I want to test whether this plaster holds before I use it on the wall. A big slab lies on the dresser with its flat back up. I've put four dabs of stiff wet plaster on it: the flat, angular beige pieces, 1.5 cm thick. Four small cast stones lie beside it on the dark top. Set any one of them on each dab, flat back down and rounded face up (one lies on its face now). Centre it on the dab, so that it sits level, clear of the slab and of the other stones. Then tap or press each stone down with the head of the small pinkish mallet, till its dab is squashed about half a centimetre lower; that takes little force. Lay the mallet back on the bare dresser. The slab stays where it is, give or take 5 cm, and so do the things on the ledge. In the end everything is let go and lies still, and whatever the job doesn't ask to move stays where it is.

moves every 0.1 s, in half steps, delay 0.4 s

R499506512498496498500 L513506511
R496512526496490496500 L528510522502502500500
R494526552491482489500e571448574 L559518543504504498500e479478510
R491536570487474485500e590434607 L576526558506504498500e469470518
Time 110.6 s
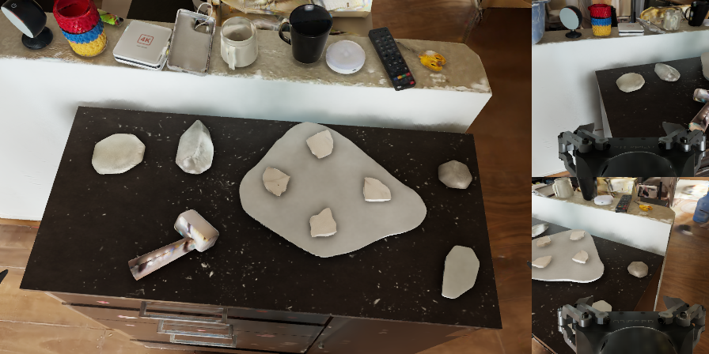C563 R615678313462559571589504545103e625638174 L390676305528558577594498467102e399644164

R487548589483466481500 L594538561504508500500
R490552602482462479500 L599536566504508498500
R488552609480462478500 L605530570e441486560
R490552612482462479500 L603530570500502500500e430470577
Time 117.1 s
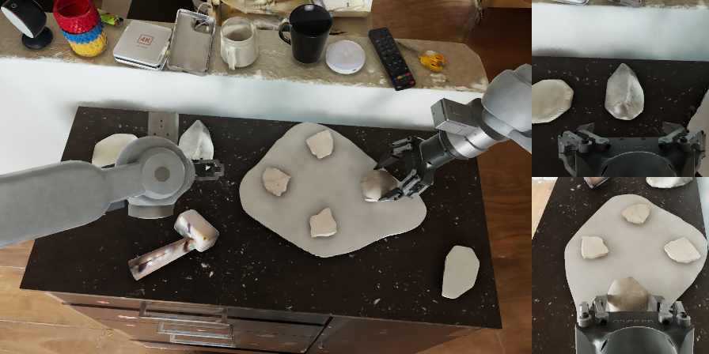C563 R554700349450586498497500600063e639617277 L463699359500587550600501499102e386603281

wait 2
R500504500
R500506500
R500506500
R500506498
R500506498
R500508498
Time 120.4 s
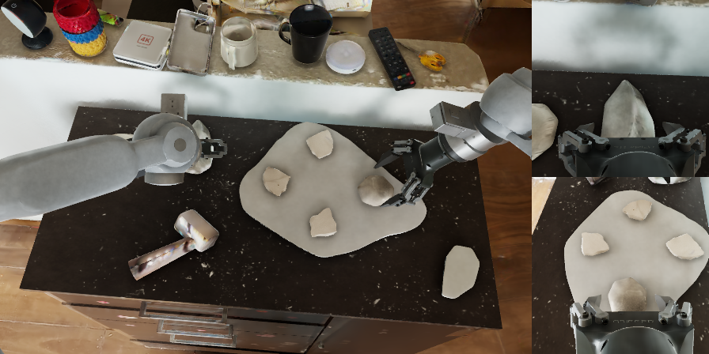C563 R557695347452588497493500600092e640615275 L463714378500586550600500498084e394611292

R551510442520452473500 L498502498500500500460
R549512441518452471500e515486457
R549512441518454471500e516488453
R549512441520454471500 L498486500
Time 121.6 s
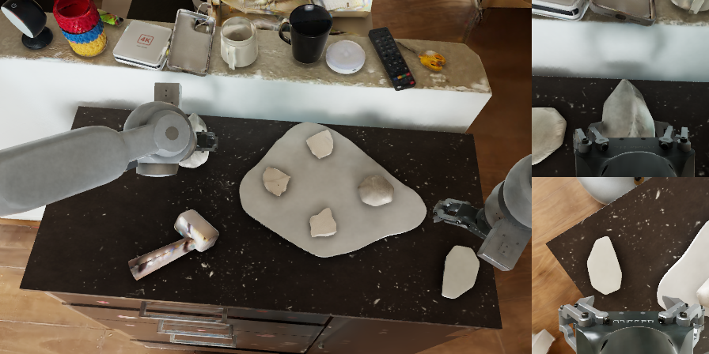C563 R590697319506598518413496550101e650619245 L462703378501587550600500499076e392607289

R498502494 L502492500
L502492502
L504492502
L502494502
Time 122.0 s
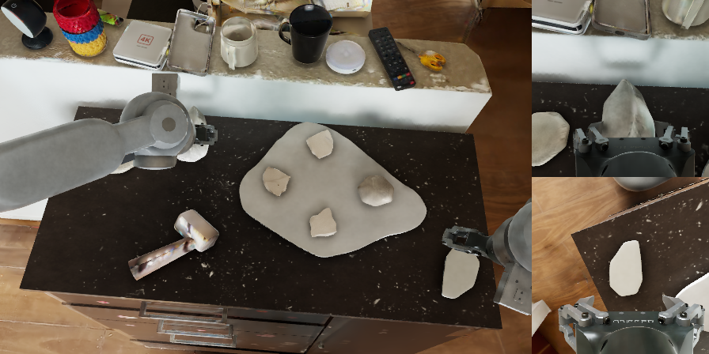C563 R594698314510596524408500539101e651625235 L462701378501587550600500499076e392605289

hold
hold
hold
L511498493500502500490
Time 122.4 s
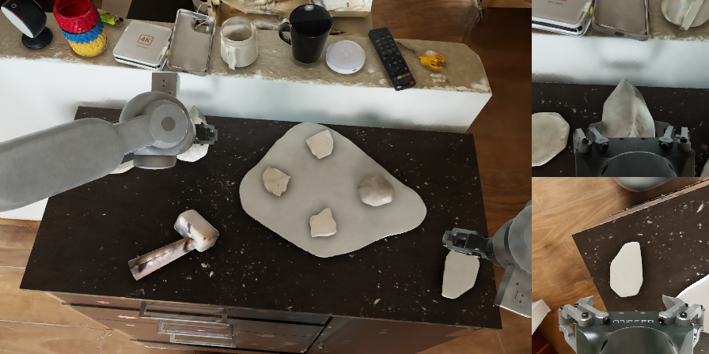C563 R594698314510596524408500539101e651625235 L462700378501586550600500498076e392605288

L519498487500504500490
L542496473500512500490
L559494460500516500490
L582490444500522500490
L597488433500526500490
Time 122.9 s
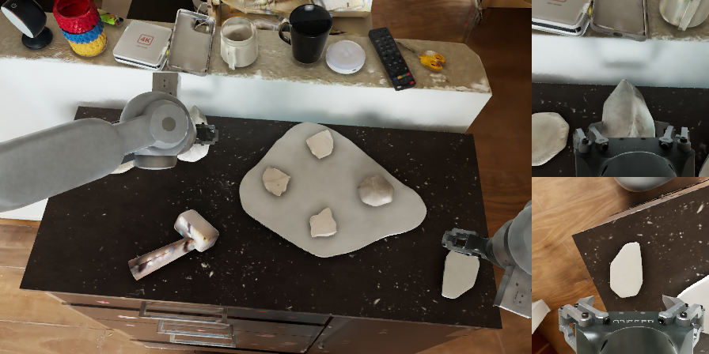C563 R594698314510596524408500539101e651625235 L464699376502587550600500497076e392604289

L606488426500530500490
L604488426500530500490
L604488428500528500490
L604488428500528500490
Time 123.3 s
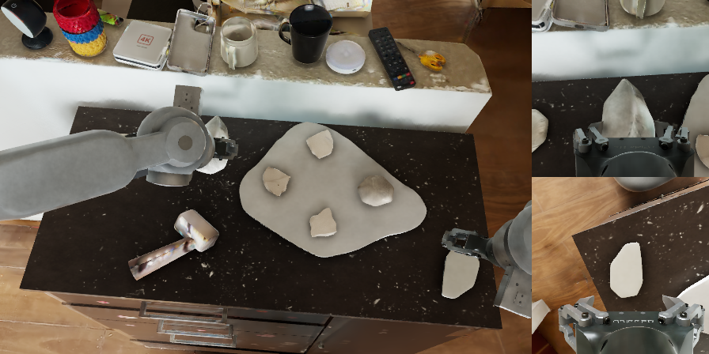C563 R594698314510596524408500539101e651625235 L479698366509587549599500483076e395603291

L604488426500528500490
L602488427500528500490
L600488427500528500490e554498534
L600488429500528500490e558502534
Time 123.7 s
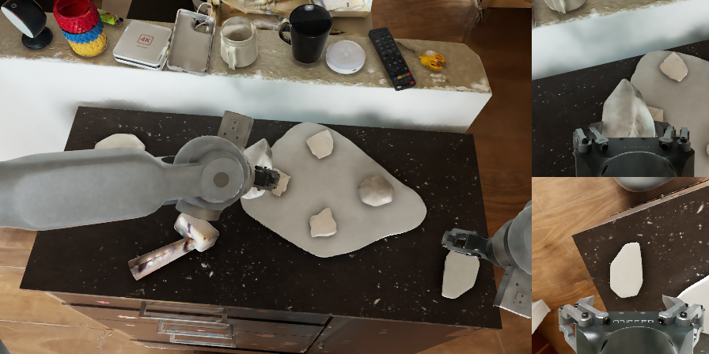C563 R594698314510596524408500539101e651625235 L500695352519587546593500463076e402600296

L579504440498522500490
L557516456498516500490
L532530476500508500490
L517538489
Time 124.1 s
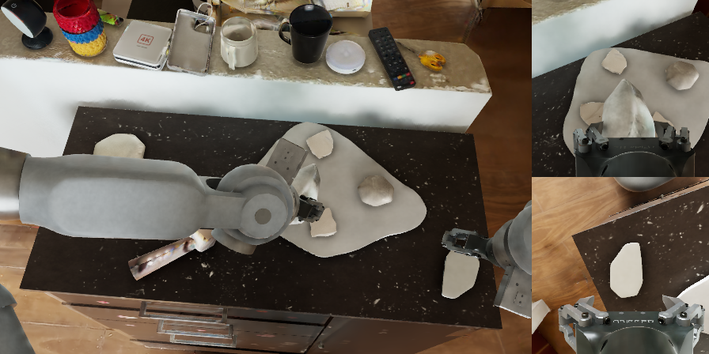C563 R594698314510596524408500539101e651625235 L523692336528586542582500443076e414599303

L502546494
L500546494
L500528498
L500512500
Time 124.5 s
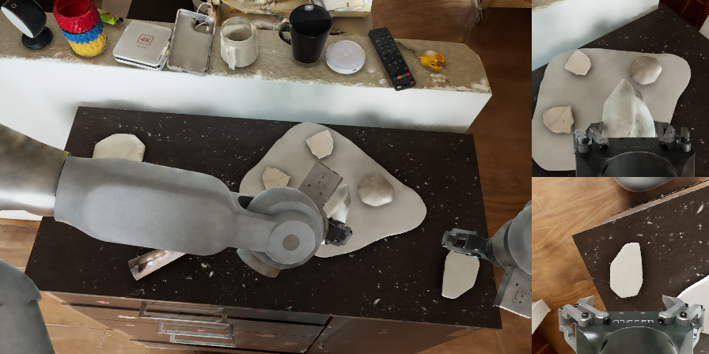C563 R594698314510596524408500539101e651625235 L529696332531586541579501439076e420601307

L500504500
L500504500
L500504500
L500504498
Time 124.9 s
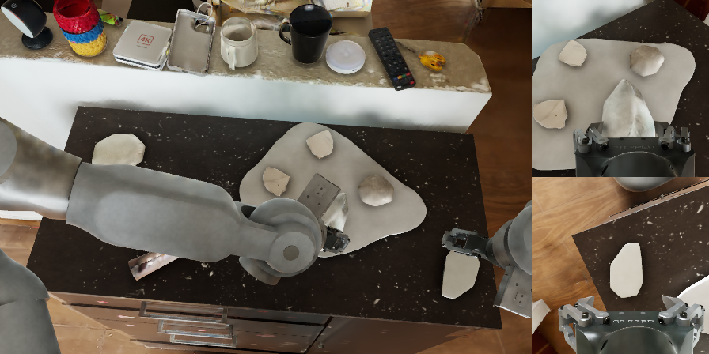C563 R594698314510596524408500539101e651625235 L529702331530586540579500439076e421604308

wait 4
L500502500
L500506500
L500506500
L500500500
L500500500
hold
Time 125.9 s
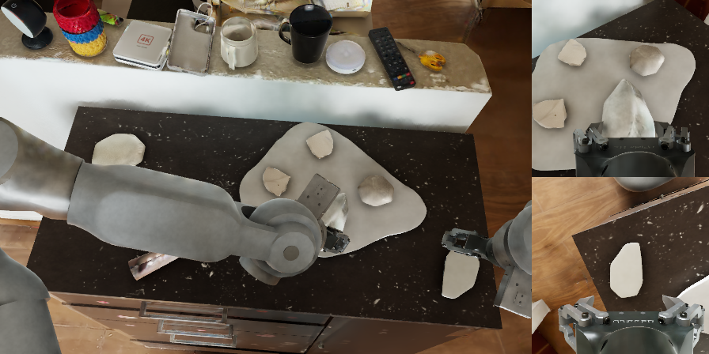C563 R594698314510596524408500539101e651625235 L529703331530586540579500439076e421604308

hold
L500502500
L500504500
L500508500
L500508500
L500506500
L500506500
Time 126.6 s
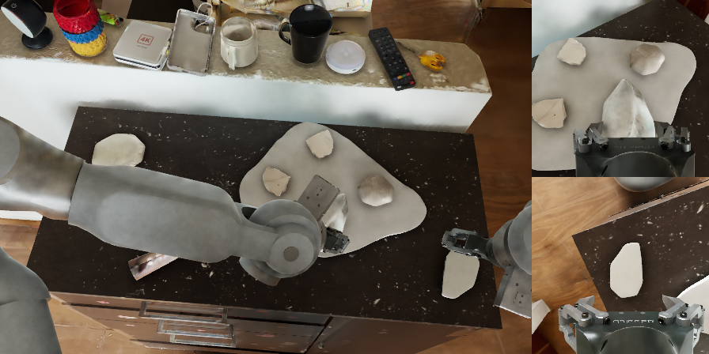C563 R594698314510596524408500539101e651625235 L529703331530586540579500439076e421604308

L500508500
L500508500
L500500500
L500500500
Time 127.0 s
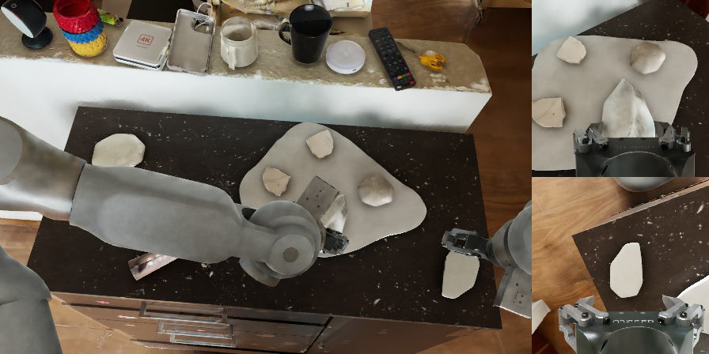C563 R594698314510596524408500539101e651625235 L529704331530586540579500439076e421605309

hold
hold
R500518498500500500486 L500500500500500500520
R500538496500502500486 L500500500500500500520
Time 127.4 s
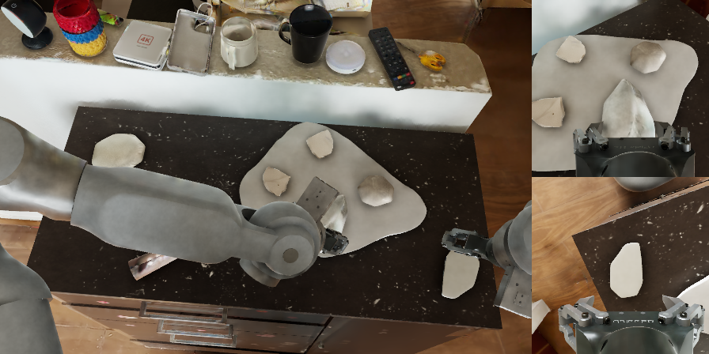C563 R594698314510596524408500539101e651626235 L529704331530586540579500439076e421605309

R499546492498502502489 L500500500500500500517
R498544494 L500500500500500500506
R502540496
R502538496
R502534498
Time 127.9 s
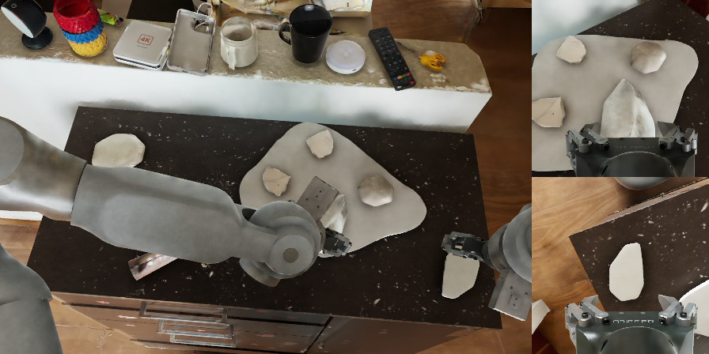C563 R594705314510596525408499539088e651626235 L529704331530586540579500439094e421605309

R502534498
R502520498498500500460 L498476498
R502508498498500500460 L496452494
R500500500500500498460 L496414498495498486489
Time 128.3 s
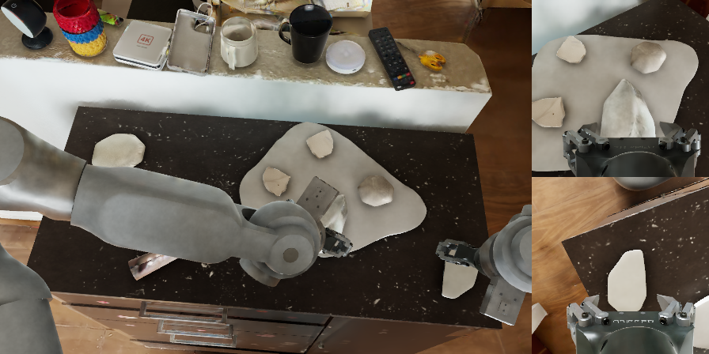C563 R594712314510596525408499539088e651625235 L529704331530586540579500439094e421604308

R500500500500500498460 L494394498490496473489
R500500500500500500460 L493400508483492459492
R502500500500500500460 L498422504476492446500
L491440509472490442500
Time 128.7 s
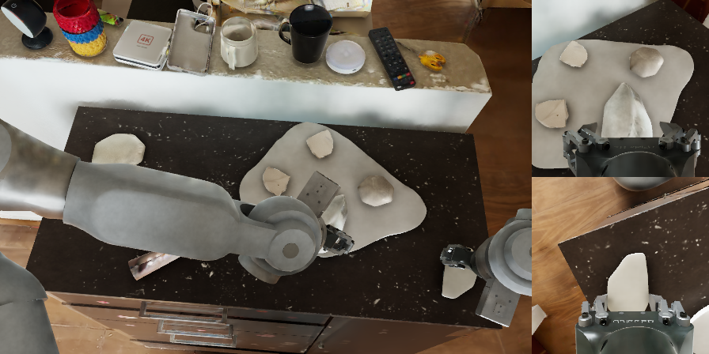C563 R594714314510596524408500540060e651625236 L528692330536586537580493440089e412603303

L493446510472490444500
R502486500 L493448514472490444500
R502470500 L495448514470490444500
R498444506 L491450515470488444500
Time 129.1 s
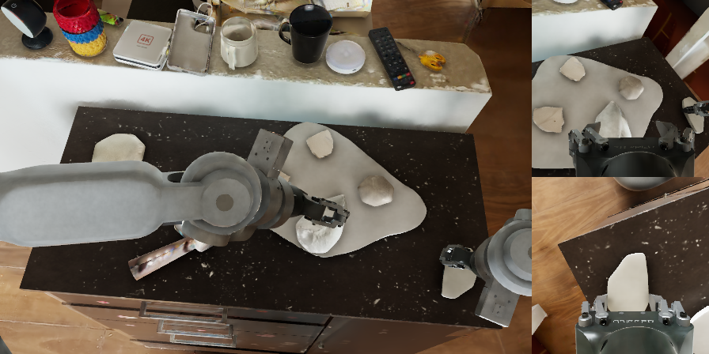C563 R594714314510596524408500539060e651625236 L528676331565571526572452450084e393609290

R498430506 L491448515472488444500
R497438510 L491454515474490450500
R497452508 L493458516477492454500e489508483
R500472506 L495470514484492467500e495492492
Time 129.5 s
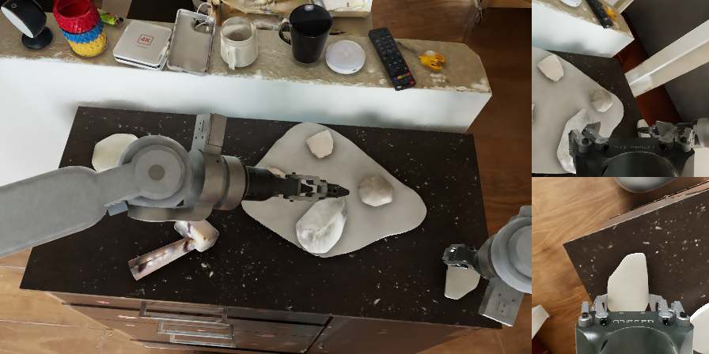C563 R594709312510597522408501540060e651625235 L528665333587546519550421465084e382619279

R500488506 L493488510489494483500
L496492504495498492500
L496500502
L498504500
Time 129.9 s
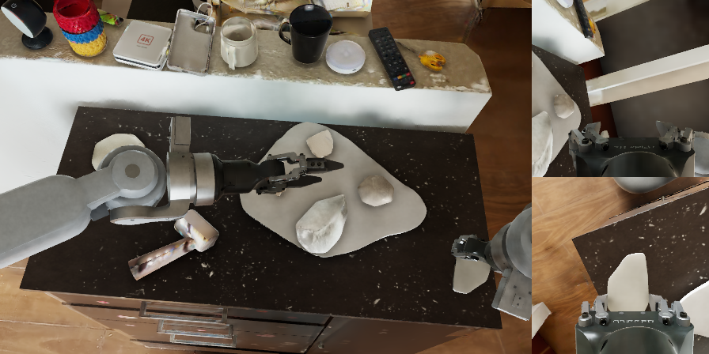C563 R594699313510597524408500539060e651626234 L527655335597517519521404483084e378623274

L498504500
L498504500
L498504500
hold
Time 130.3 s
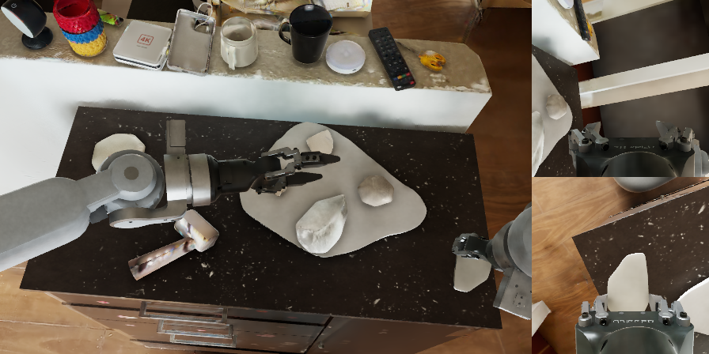C563 R594699314510596524408500540060e651626234 L527654336597515520518403484084e378623274

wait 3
R492494503502500506490
R485490509505502510490
R476478520512502521490
R466472526516502529490
R453460533525506542490
R443450540530506552490
R441446542532506555490
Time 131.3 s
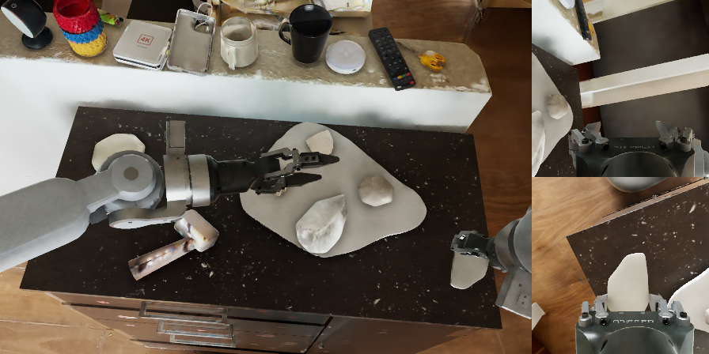C563 R590696316499596530409487539060e650631227 L527654336597515520518403484084e378623274

R443448542532506555490e468554419
R445452538530506556490e464548423
R449458534528506556490
R449460534528506556490
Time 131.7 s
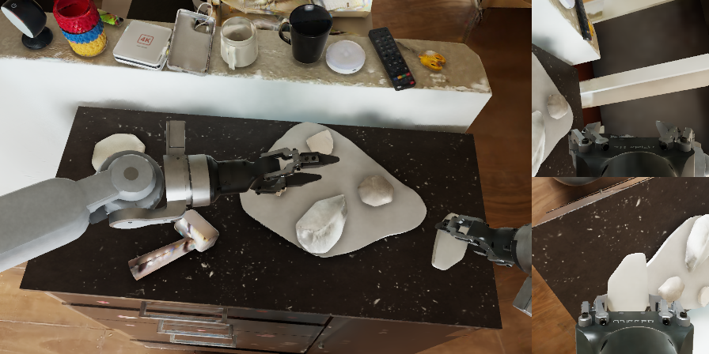C563 R576685325466580550423446534060e646642212 L527654336597515520518403484084e378623274

R445458534530506556490
R445456536530506558490
R443456536528504558490e482538499
R441456538528504556490e490540521
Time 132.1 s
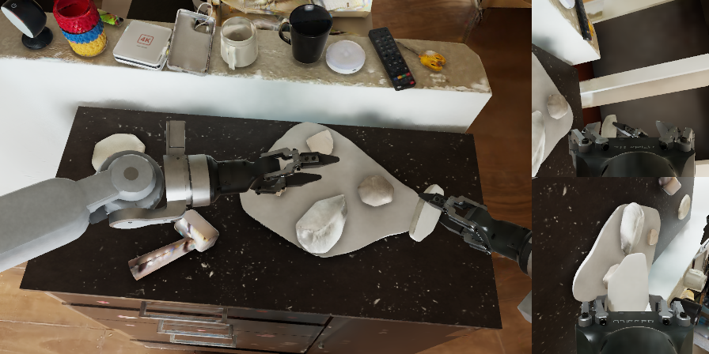C563 R564674333441546567453414519060e639653201 L527654336597515520518403484084e378623274

R439458538528504554490
R447466532523502546490
R456474527517502537490
R470480520512502525490
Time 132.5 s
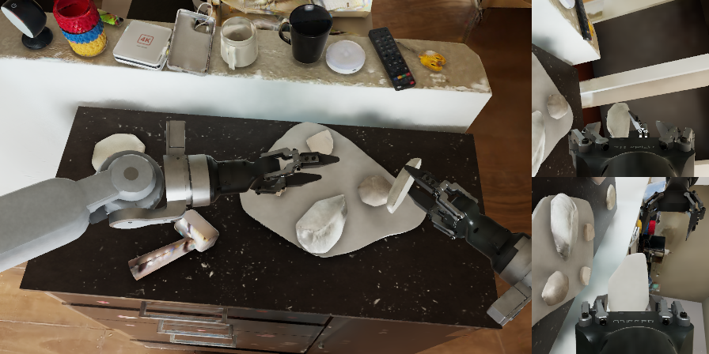C563 R553662341433502575494400498060e634664200 L527654336597515520518403484084e378623274

R479486512507500517490
R491492507503500508490
hold
hold
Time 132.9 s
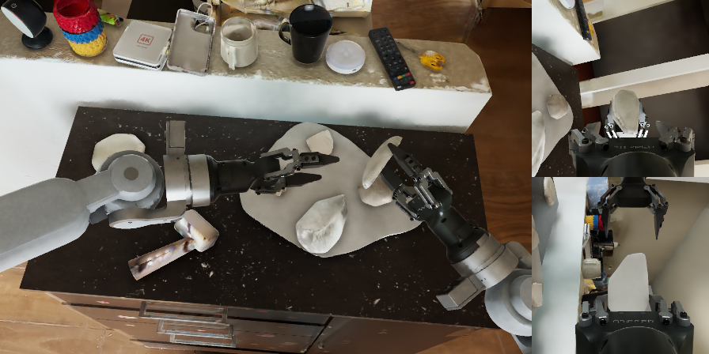C563 R545656346437478574517402486060e630674206 L527654336597515520518403484084e378623274

hold
hold
L520502505
L537504511
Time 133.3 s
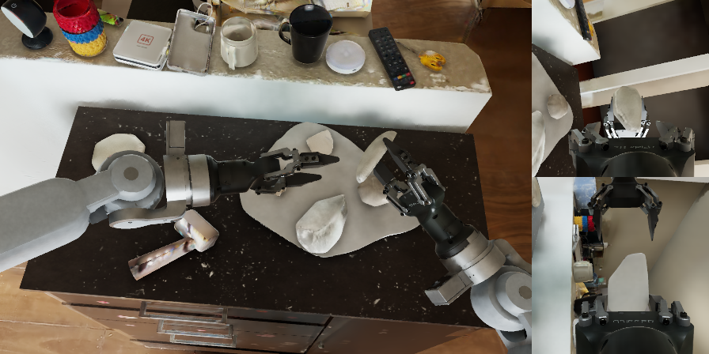C563 R544656346437476574519403485060e629677208 L527655336597515520518403484084e380623276

L551506512
L551506516e536486551
L545504513e533484545
L537504511
L533504511
L533504509
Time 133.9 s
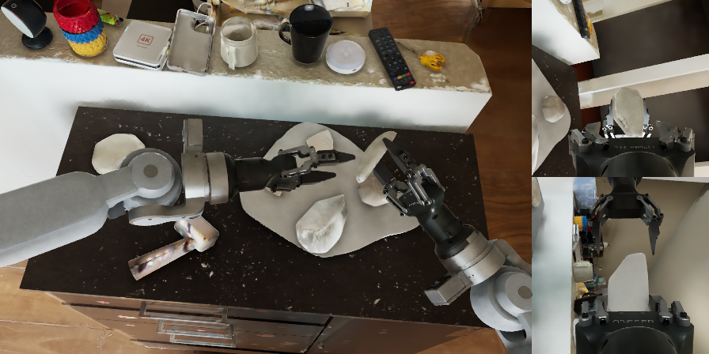C563 R544656346437476574519403485060e629677208 L537656338597515519518403485084e384623282

L520502505500500500460
L508498503500500500460
L502496502500498500460
L502498500502500500460
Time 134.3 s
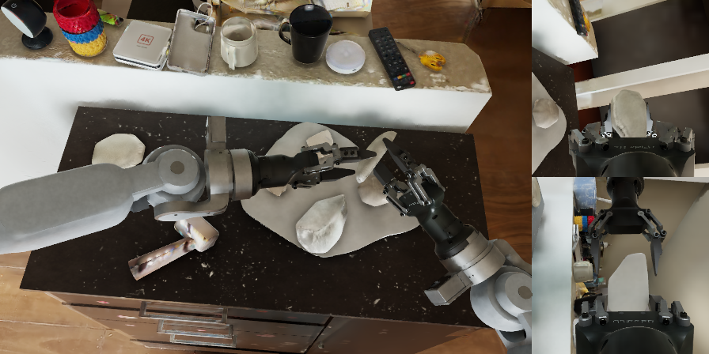C563 R544656346437476574519403485060e629677208 L543657340597515519518403484084e388622288

L502498500500500500460
L500500500500500500460
hold
hold
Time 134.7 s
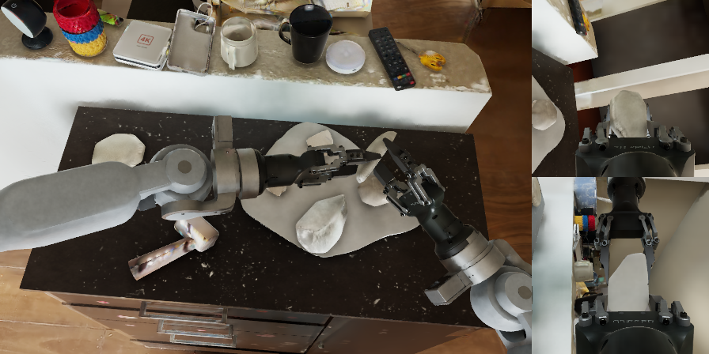C563 R544656346437476574519403485060e629677208 L544657340597515520518403484056e390622289

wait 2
R500500500500500500522
R500500500500500500522
R500500500500500500519
R502502502500500498507
hold
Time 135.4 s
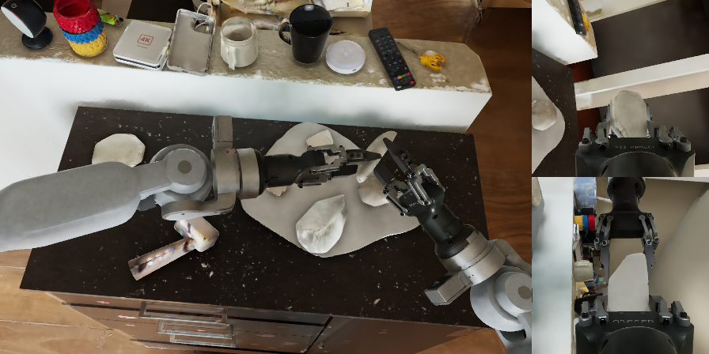C563 R544656346437476574519403485068e629677208 L544657340597515520518403484056e390622289

R502504502
R500504500
hold
R513508485
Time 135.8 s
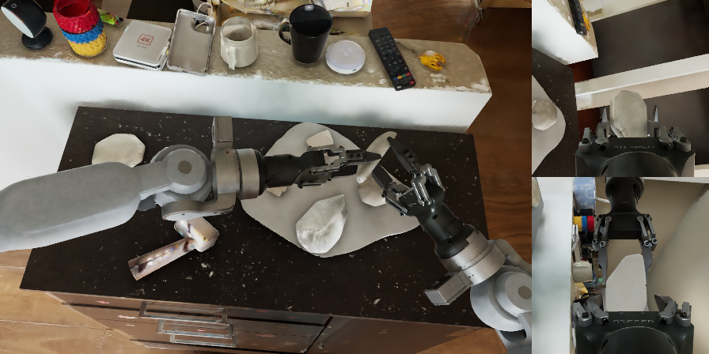C563 R544656346437476574519403484081e629676206 L544657340597515520518403484056e390622289

R524512470
R547516455 L484500503504500504490
R566518443 L465504505507500511490
R592512457498502500521 L464524525518500527490
R608506474498504500521 L475542540527502540490
R619498489498504498515 L480544553533502545490
